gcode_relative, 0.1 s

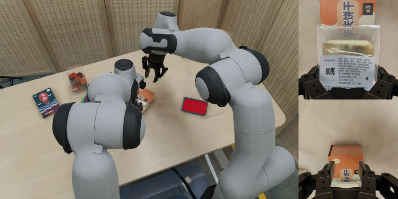R 612 -100 130, -20 27 -94, -81 -59 0, 40. L 505 43 77, 0 0 -100, -79 -61 0, 78. Camera -148 153 1219, 50 -16 -85, -31 -95 0

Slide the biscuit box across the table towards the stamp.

T2 G91 G1 X-0.4 Y-0.1 Z0.6 A0.0 B0.0 C0.0 S85.0
